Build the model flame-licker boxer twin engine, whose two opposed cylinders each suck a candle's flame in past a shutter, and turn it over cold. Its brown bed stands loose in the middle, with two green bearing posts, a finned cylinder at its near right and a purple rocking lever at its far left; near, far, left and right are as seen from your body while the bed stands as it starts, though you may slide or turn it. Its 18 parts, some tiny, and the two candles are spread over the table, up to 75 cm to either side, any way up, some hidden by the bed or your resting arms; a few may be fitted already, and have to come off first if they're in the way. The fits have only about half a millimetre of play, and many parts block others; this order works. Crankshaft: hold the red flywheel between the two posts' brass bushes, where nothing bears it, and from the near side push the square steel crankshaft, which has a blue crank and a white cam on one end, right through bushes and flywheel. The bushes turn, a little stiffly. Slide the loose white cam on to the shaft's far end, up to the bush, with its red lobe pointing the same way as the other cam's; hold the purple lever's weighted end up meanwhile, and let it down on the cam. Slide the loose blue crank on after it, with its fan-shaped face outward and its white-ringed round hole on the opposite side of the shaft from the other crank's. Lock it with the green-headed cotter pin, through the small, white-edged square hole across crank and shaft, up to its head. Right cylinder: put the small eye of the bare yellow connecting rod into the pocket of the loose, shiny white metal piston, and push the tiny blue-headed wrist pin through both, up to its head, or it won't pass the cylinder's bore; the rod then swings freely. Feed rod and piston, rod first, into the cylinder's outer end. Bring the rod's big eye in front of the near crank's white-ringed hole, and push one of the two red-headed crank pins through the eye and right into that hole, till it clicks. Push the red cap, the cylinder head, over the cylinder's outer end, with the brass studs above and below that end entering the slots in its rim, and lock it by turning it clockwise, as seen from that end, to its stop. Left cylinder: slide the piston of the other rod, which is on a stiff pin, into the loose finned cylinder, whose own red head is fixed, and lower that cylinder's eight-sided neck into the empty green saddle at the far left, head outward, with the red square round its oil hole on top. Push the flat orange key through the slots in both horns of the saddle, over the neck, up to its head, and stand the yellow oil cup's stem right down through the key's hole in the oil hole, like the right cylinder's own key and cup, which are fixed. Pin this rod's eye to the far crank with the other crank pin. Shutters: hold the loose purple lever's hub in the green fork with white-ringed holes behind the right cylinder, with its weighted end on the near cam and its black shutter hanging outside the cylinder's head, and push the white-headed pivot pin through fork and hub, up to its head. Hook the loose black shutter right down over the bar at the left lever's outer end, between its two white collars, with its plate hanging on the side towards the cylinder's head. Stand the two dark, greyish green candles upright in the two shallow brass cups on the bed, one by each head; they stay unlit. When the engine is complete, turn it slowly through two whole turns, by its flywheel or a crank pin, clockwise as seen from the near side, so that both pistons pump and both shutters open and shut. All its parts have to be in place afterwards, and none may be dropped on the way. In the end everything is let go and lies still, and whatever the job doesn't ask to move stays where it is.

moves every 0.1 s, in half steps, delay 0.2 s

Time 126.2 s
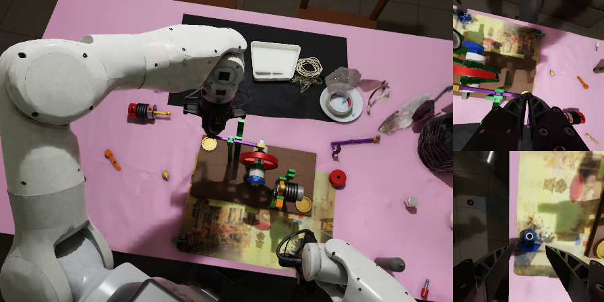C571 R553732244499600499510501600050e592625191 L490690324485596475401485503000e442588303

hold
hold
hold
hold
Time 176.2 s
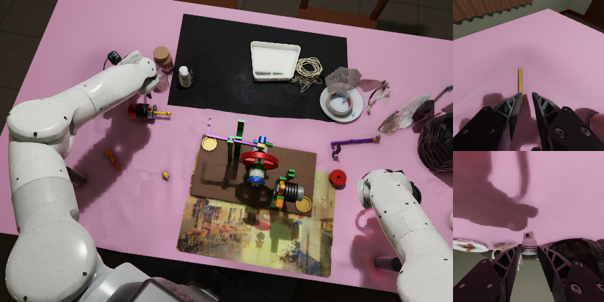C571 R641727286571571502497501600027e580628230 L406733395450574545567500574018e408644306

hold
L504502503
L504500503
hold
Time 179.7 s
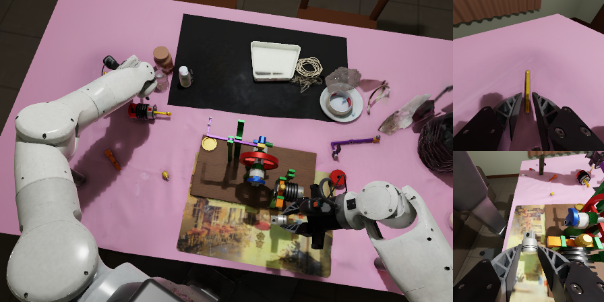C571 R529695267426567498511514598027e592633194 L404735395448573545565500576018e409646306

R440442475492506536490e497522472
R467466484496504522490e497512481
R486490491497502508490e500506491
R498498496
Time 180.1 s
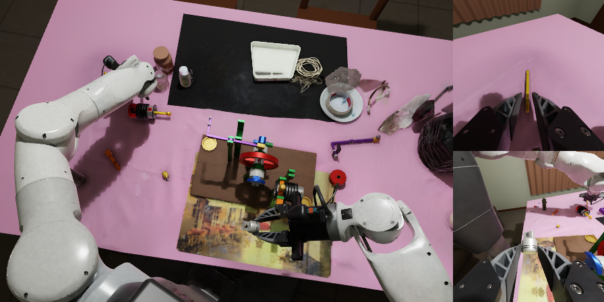C571 R516683263412547499510521597027e591638189 L404735395448573545565500576018e409646306

hold
hold
hold
R473526505499500507490e498516513
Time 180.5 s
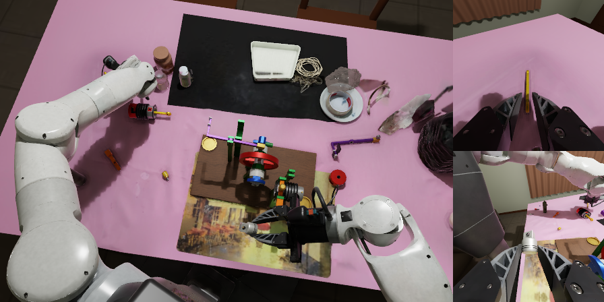C571 R515682262411545499510522597027e591640189 L404735395448573545565500576018e409646306

R413576512500502522490e490550541
R361608505496504536490e480580560
R370588489493502533490e477574551
R430540487495500516490e484540526
R478508496
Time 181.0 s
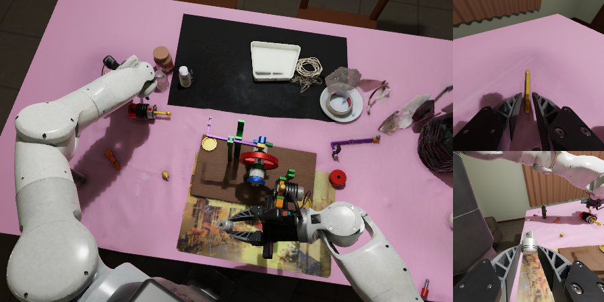C571 R496698264404528502509524597027e589648195 L404735395448573545565500576018e409646306

R496500500
hold
hold
L492506506
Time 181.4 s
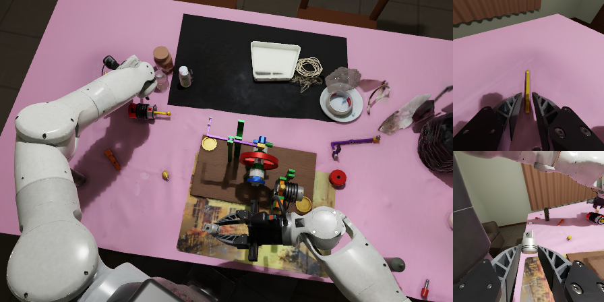C571 R493700263404526502509525596027e588651197 L404735395448573545565500576018e410646306

L484510513497500499500
L482510509
L484510508
L488516507
L485516506
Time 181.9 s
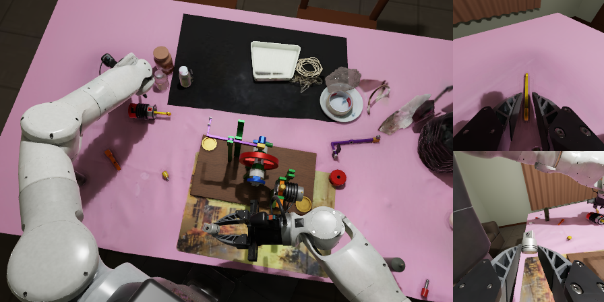C571 R493699263404526502509525596027e588651197 L402736397449574544565500576018e412647307

L489512501
L492508502
L493510504
L492510502
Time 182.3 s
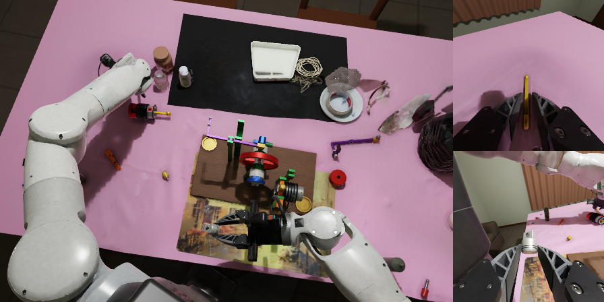C571 R493699263404526502509525596027e588651197 L400738399449574544565500576018e414649307

L493508499
L496504497
L498502496
L498502496498498501482
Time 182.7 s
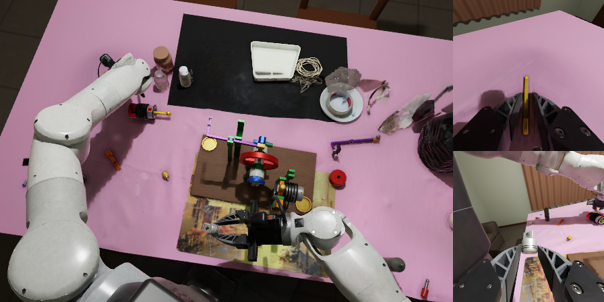C571 R493699263404526502509525596027e588651197 L400739399449574544565500576018e415650307

L496502497498498501482
L497502499500498500494
L499502498500500500495
L498502496500500500495
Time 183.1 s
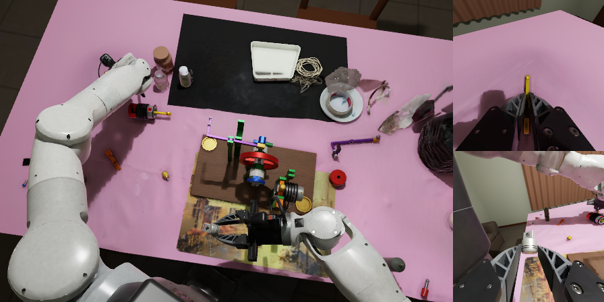C571 R493699263404526502509525596027e588651197 L400739399448573544565500576005e416650307

L498502496500500500495
L496502497
L496502497
L496494497
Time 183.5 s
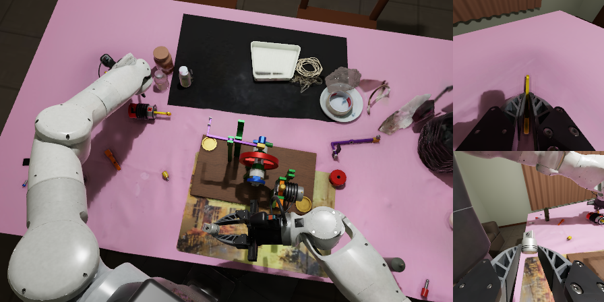C571 R493699263404526502509525596027e588651197 L400739399448573544565500576005e415650307

L496488497
L497478499
L497472499
L496470500
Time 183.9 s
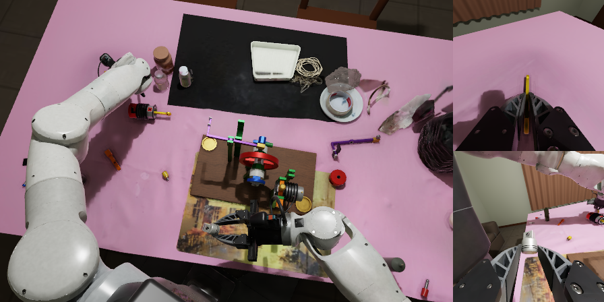C571 R493699263404526502509525596027e588651197 L400738399448574544565500576005e414649307

L496482500
L497494499
L496500497
L496500497
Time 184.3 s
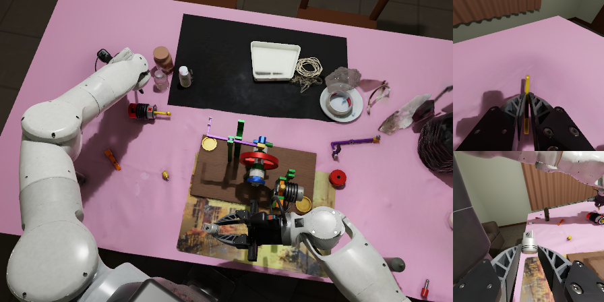C571 R493699263404526502509525596027e588651197 L400733399449574544565500576005e411646307

L496500497
L496500497
L495500498
L496500500
L496500500
L496500500
L497500499
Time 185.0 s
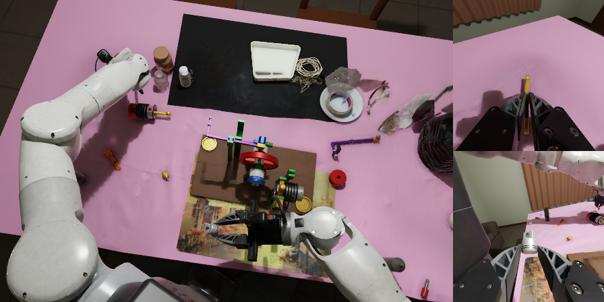C571 R493699263404526502509525596027e588651197 L400733399448574544565500576005e411646307

hold
L501498502e500498500
L510490511500506500495e501492502
L523478522500514500495e500482504
L535468532502520499495e498474505
L541458535502526499495e497466506
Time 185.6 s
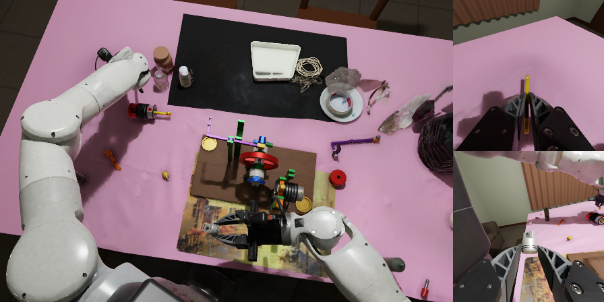C571 R493699263404526502509525596027e588651197 L401732400450573545567500574005e412645308

L546452537502530499495e495458507
L548446536501532502495e495452507
L545444530499534503495e493448504
L541446522497536499495e488442502
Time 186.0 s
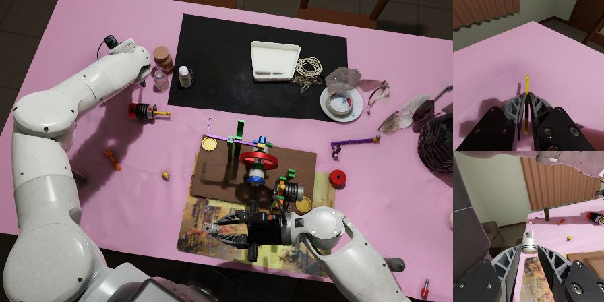C571 R493699263404526502509525596027e588651197 L410724408460573555580500559005e411638309

L531450508496534500495e483440498
L521456498492532502495e483440493
L517466484488530499495e481442490
L503472471486526498495e476442485
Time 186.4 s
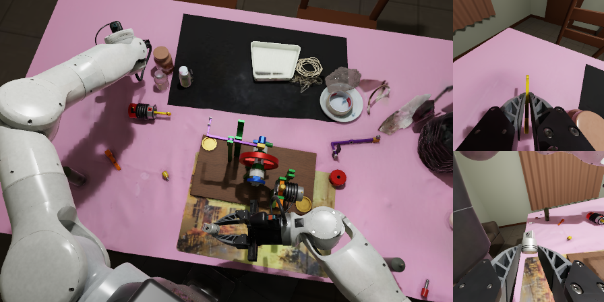C571 R493699263404526502509525596027e588651197 L419714411475575561593502537005e409627309

L492480459483524498495e474444480
L486488448481520494495e472448476
L481494438480516492495e471452475
L477500431479514491495e470458473
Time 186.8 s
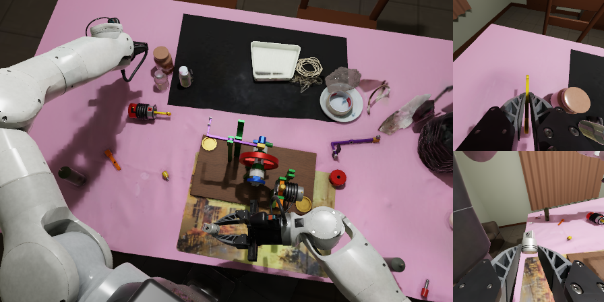C571 R493699263404526502509525596027e588651197 L420710404488582556598503517005e405616306

L477506426478510489495e470464473
L479510425478506489495e472472472
L485510424480504488495e473476474
L490510429481504485495e475480475
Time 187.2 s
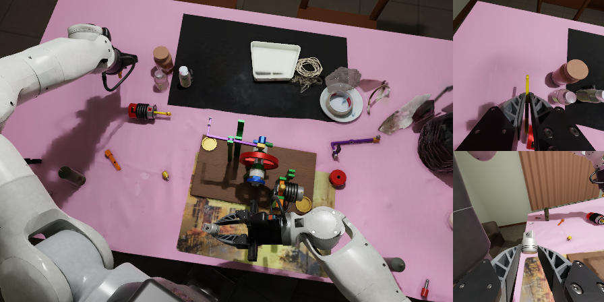C571 R493699263404526502509525596027e588651197 L417711390498590543600498508005e399608301

L493510436482502487495e480484479
L494508449485500490495e484490483
L497506461491500491495e486494487
L499504476495500494495e491496491
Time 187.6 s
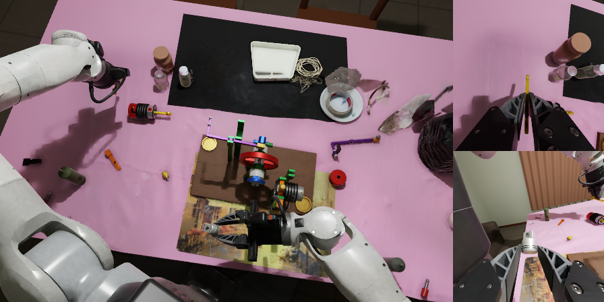C571 R493699263404526502509525596027e588651197 L415713375508595530599490506005e395604296

L501502488e496500497
hold
hold
hold
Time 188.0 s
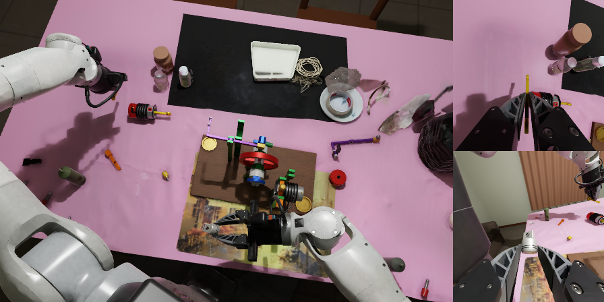C571 R493699263404526502509525596027e588651197 L414713372511595528599487506005e393603295

hold
L509502495e503498501
L530502489498508496495e506496503
L559500476495520491495e511490503
L590498460493530486495e514486506
L609498441491538482495e520484508
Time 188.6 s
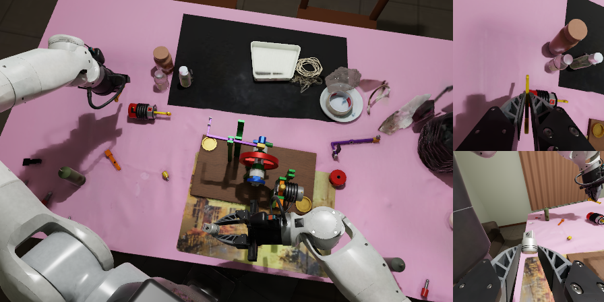C571 R493699263404526502509525596027e588651197 L421713370516595525599483500005e394602295

L625498419486544478495e523480508
L630494391481548476495e527478508
L629488367475550475495e530476509
L619482345471552475495e531476508
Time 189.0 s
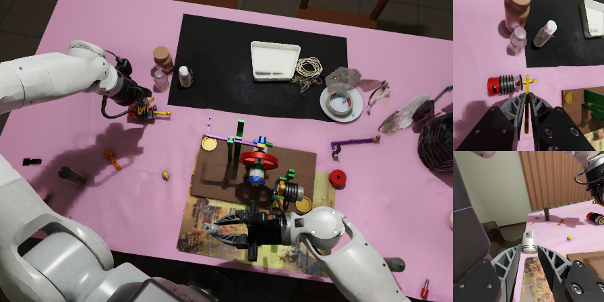C571 R493699263404526502509525596027e588651197 L445712353537593508590466473005e398599297

L605476330467550476495e533478507
L587468317463550477495e533478507
L566458312461548478495e535480506
L545452318459544483495e535480506
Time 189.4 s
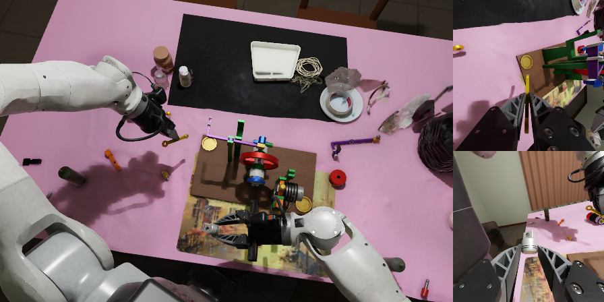C571 R493700263404526502509525596027e588651197 L466708324550584476571445456005e404595298

L526446330459540486495e533482507
L511446349460534489495e531486507
L499448369464528492495e527488504
L493454397470524495495e522490502
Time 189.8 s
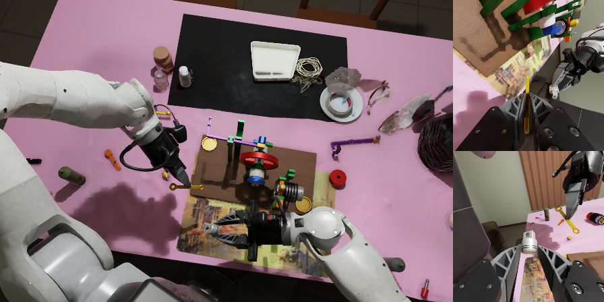C571 R493700263404526502509525596027e588651197 L475696284546561436547422459005e411591299

L491464428478518498495e517492502
L496478457487510498495e512494501
L497492481496504500495e504498500
L498500496
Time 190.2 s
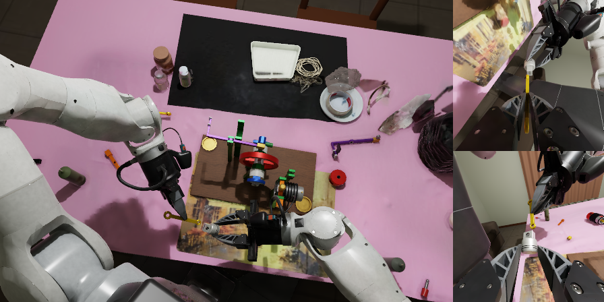C571 R493700263404526502509525596027e588651197 L474688268539548421540414467005e414589300

hold
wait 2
L503502501
L504504503
L506506503499500503495
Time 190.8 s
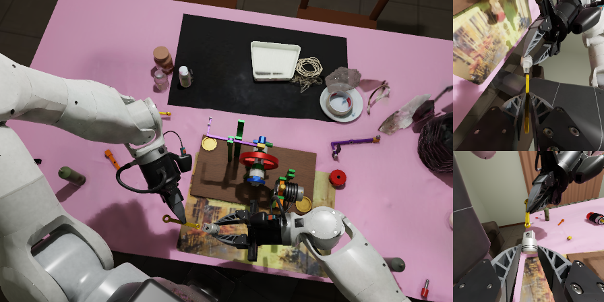C571 R493700263404526502509525596027e588651197 L473688268538548421540414467005e415589300

L506506503e531494507
L506504503e534492505
L501504502
hold
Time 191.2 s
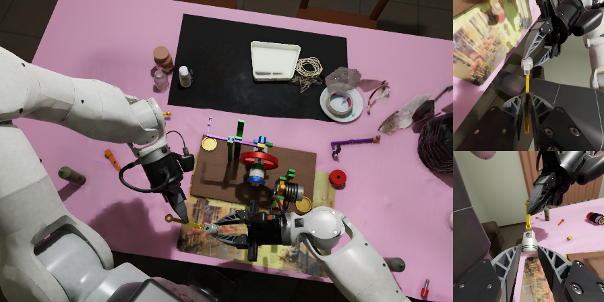C571 R493700263404526502509525596027e588651197 L475688268537548421540415467005e418589301

hold
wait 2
L503502501
L505502502
L507502501
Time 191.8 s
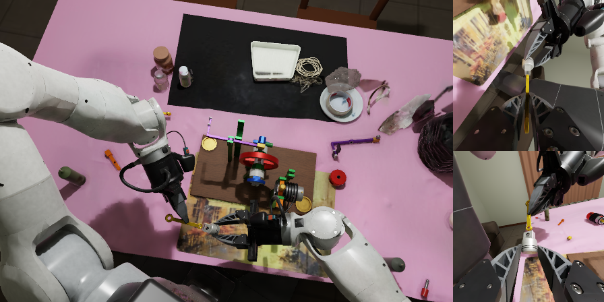C571 R493700263404526502509525596027e588651197 L475689268537548421541415467005e420588301

L508504498
L506504499e520498503
L506504499e520496503
L505504497
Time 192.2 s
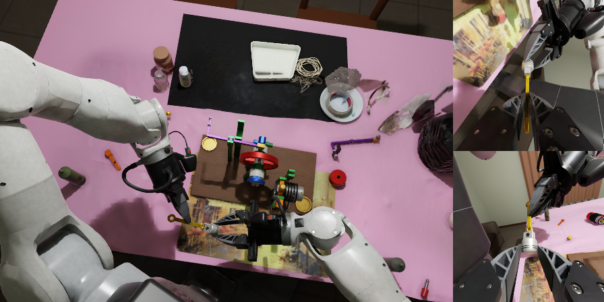C571 R493700263404526502509525596027e588651197 L476689268538548421541415467005e421589301

L505504497
L506504499
L506504499
L506504499
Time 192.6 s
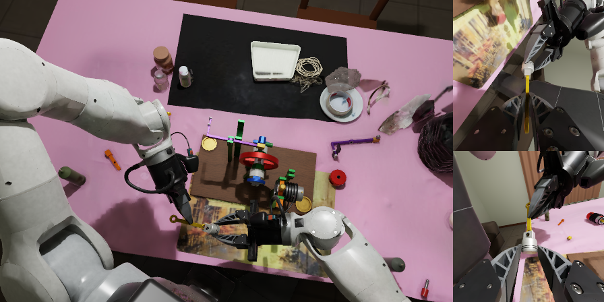C571 R493700263404526502509525596027e588651197 L477690268538548421541415468005e423589302

L506504499
L506504499
L506504499
hold
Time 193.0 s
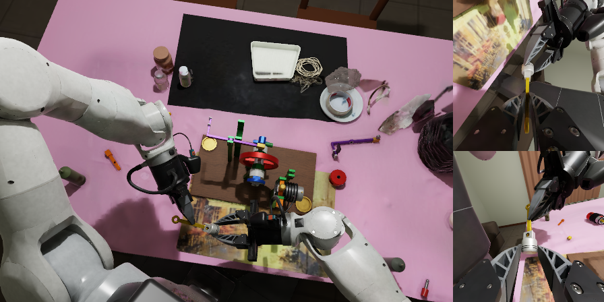C571 R493700263404526502509525596027e588651197 L478691267538548421541415468005e424589303

hold
hold
hold
L500500500501502502521
L500500500500502500521
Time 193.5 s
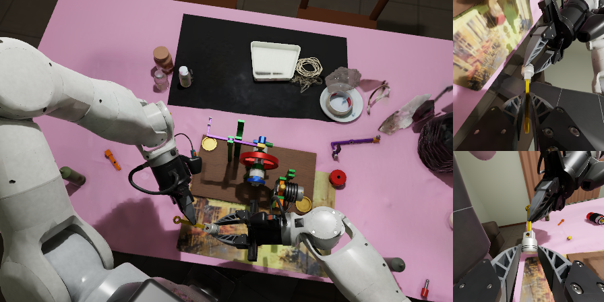C571 R493700263404526502509525596027e588651197 L479691267537548421541415467005e425589303

L500500500500500500516
hold
hold
hold
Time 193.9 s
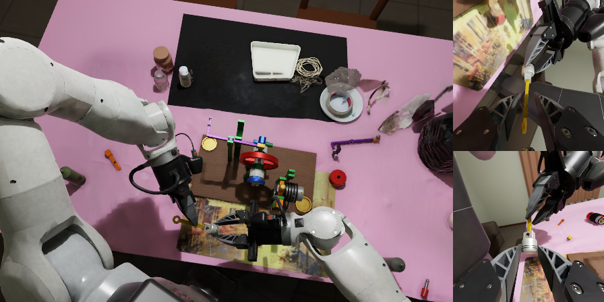C571 R493700263404526502509525596027e588651197 L479691267537549421541415467025e425589303

hold
L497496504
L497494506
L494494510
L495494512
L496494514
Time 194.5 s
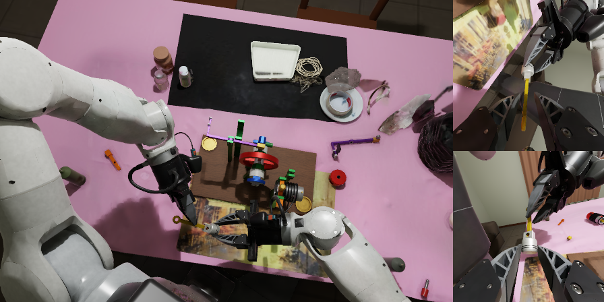C571 R493700263404526502509525596027e588651197 L478690268537548421541415467025e425589303

L497494511
L497496511
L496496509
L497498506e511494499
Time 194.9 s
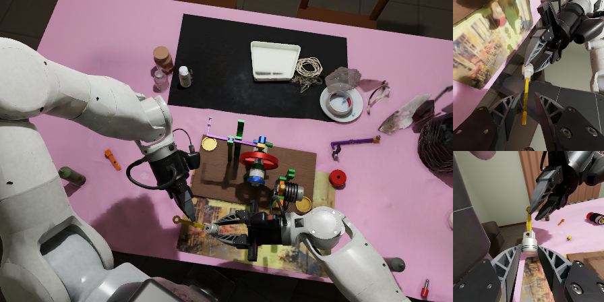C571 R493700263404526502509525596027e588651197 L478689270537548421541415467025e424588302

L498498505e512492498
L497498506
L497496508
L497496508
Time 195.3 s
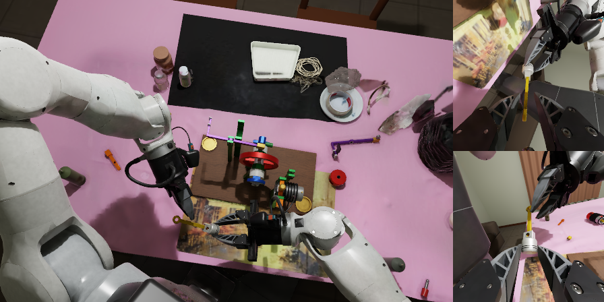C571 R493700263404526502509525596027e588651197 L477689271537548421541415467025e425588302

L497496508
L497496506
L495496507
L496496509
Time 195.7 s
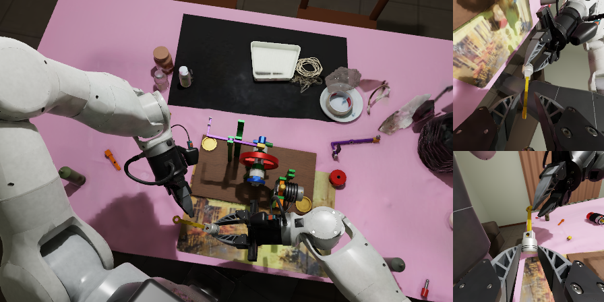C571 R493700263404526502509525596027e588651197 L477688272537548421541415467025e425587301

L497496508e512494498
L497498508e512494498
L498500505
hold
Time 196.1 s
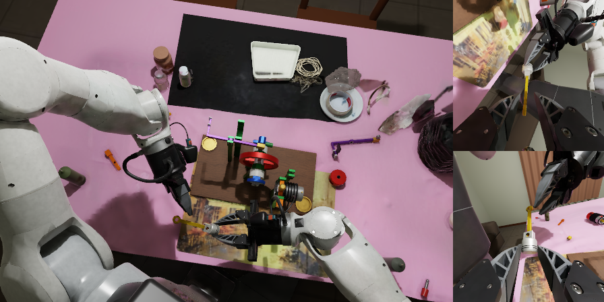C571 R493700263404526502509525596027e588651197 L476687273537548421541415467025e425586301

hold
hold
L491496500502504499500
L484492499503508496500
L484490499503508496500
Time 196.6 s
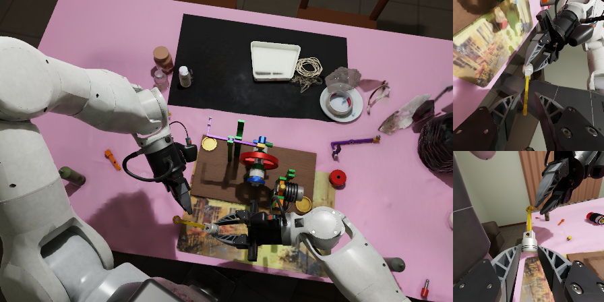C571 R493700263404526502509525596027e588651197 L475687274536549420540415466025e426586301

L487492498503506496500
L487492498503506496500
L487492498501506497500
L492494497
